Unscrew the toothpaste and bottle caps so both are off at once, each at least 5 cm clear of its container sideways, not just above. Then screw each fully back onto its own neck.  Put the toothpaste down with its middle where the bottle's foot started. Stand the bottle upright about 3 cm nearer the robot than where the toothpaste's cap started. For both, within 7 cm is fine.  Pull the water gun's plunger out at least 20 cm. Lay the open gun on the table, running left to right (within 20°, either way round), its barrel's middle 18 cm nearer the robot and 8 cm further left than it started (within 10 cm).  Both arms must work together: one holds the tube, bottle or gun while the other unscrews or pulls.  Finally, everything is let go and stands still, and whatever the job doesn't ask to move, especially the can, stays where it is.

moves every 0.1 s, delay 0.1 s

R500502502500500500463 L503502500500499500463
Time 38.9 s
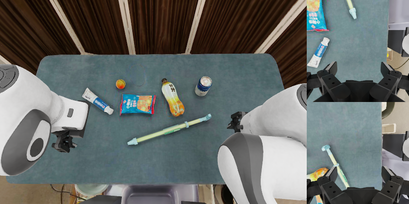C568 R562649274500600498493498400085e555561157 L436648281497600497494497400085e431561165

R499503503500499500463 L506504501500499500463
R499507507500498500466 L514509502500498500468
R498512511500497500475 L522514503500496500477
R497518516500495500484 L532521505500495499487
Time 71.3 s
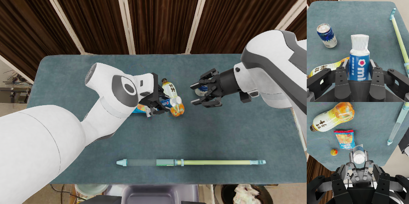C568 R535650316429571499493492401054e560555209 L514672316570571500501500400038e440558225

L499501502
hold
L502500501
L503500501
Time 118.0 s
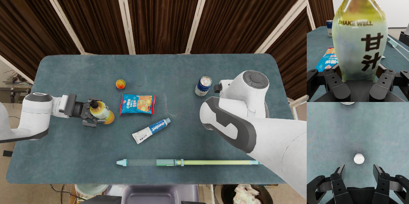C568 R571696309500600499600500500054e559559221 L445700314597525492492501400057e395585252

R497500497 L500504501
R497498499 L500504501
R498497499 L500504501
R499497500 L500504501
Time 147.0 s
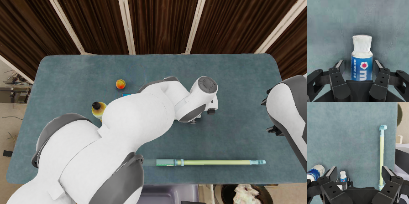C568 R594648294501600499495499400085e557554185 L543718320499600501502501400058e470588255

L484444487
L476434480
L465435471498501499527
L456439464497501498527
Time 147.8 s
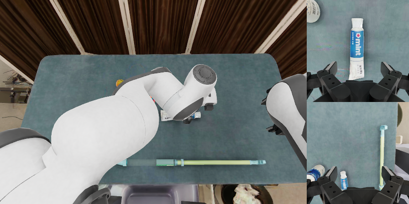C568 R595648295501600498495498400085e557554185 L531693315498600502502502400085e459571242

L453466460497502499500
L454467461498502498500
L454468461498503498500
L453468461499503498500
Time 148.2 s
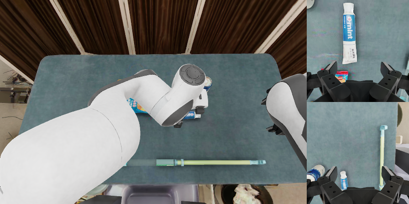C568 R595648295501600498495498400085e557554185 L520685309497600501501501400085e452563232

L453469461499503499500
L453470461
L453471462
L453472462499502498500
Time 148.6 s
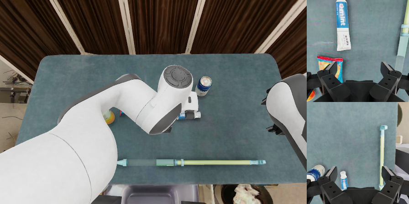C568 R595648295501600498495498400085e557554185 L510677302497600500500500400085e446558220

L452473463499502498500
L452474464499502498500
L452475464500502498500
L452476464500502498500
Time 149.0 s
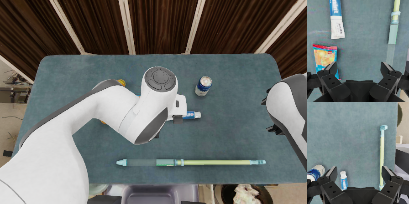C568 R595648295501600498495498400085e557554185 L499670296496600499500499400085e441555207

L453477463500503498500
L453477463500503497500
L454478463500502497500
L454480463500502497500
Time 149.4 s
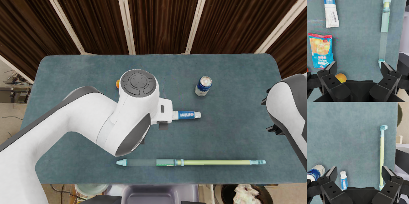C568 R595648295501600498495498400085e557554185 L487663289495600499499499400085e435554194

L454481463500502497500
L455482463500502497500
L455484464500502497500
L456485464501503497500
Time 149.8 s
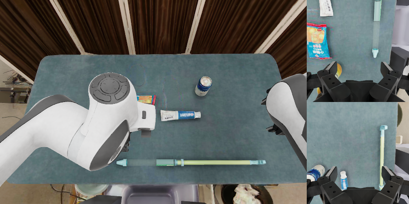C568 R595648295501600498495498400085e557554185 L475656282495600498498498400085e429556181

L456487464501503497500
L455488465501503497500
L466494472502503498500
L467497474502503498500
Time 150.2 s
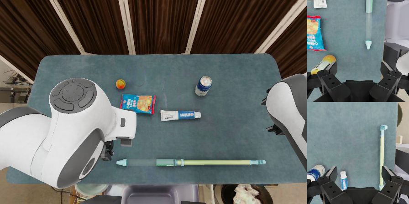C568 R595648295501600498495498400085e557554185 L464651275496600497498497400085e424560168

L469500475502503499500
L470501476501503500500
L476502480502503499500
L479503482502503499500
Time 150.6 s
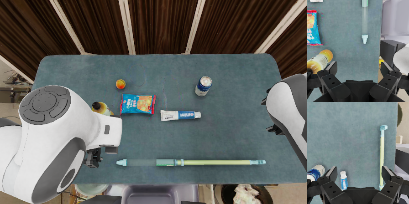C568 R595648295501600498495498400085e557554185 L457648271497600497498497400085e421564160

L481505483502503499500
L481505483501503500500
L482506484501503500500
L483506485501503499500
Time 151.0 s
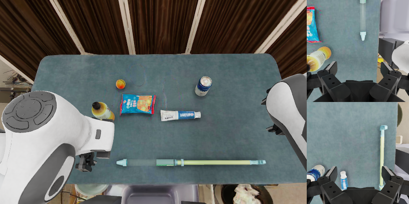C568 R595648295501600498495498400085e557554185 L453648268497600497497497400085e420567156

L487506487501503499500
L487506487501503499500
L487506487501503500500
L487506487502503500500
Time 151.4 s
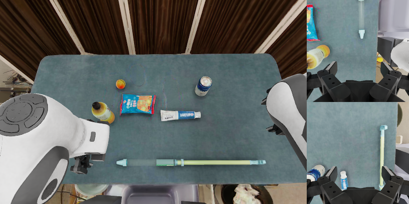C568 R595648295501600498495498400085e557554185 L451647267497600497497497400085e420569154

L489507488502502499500
L491507489
L492507489
L493507490501503499500
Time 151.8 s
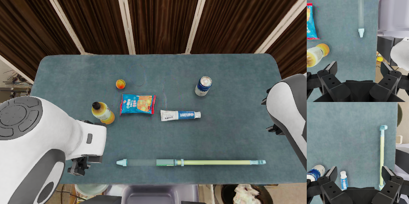C568 R595648295501600498495498400085e557554185 L449647266497600497497497400085e420570152

L494507491501503500500
L495506492
L497504494
L499501497
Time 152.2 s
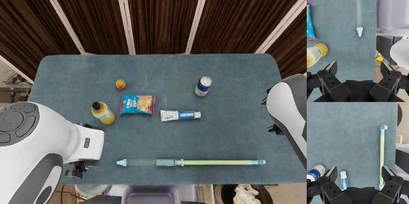C568 R595648295501600498495498400085e557554185 L447649264497600497495497400085e420571150

hold
L502499501
L503500502
L502500502
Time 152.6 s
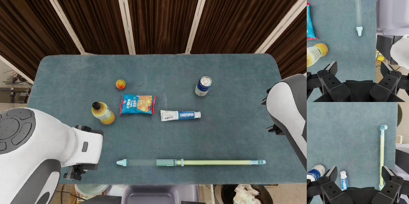C568 R595648295501600498495498400085e557554185 L447649263497600499495499400085e420573148

L502500502
L502500502
L502500502
L502500502
L502500502
L502500502
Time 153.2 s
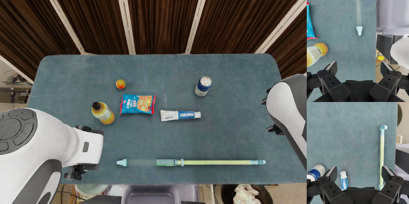C568 R595648295501600498495498400085e557554185 L447649263496600499495499400085e420573148

L502499502
L502499502
L502498502
L501498502
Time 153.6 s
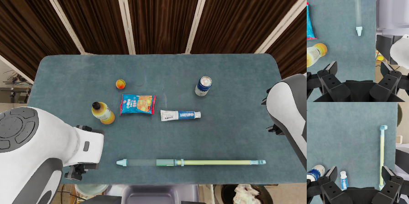C568 R595648295501600498495498400085e557554185 L447649263497600498495498400085e420573149

hold
hold
hold
hold
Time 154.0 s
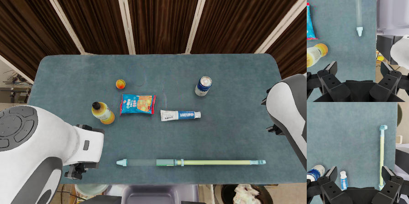C568 R595648295501600498495498400085e557554185 L447649264497600498495498400085e420572149

hold
hold
hold
hold
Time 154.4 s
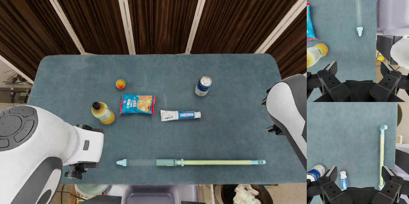C568 R595648295501600498495498400085e557554185 L447649264497600498495498400085e420572149

hold
hold
hold
hold
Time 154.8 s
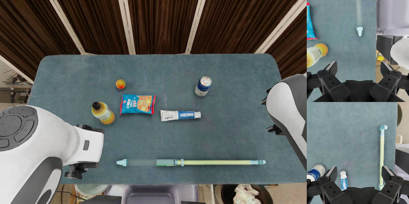C568 R595648295501600498495498400085e557554185 L447649264497600498495498400085e420572149

hold
hold
hold
hold
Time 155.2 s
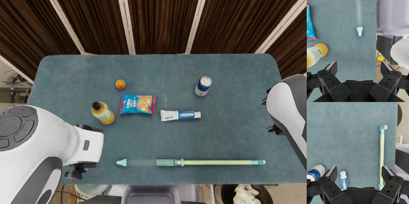C568 R595648295501600498495498400085e557554185 L447649264497600498495498400085e420572149

done
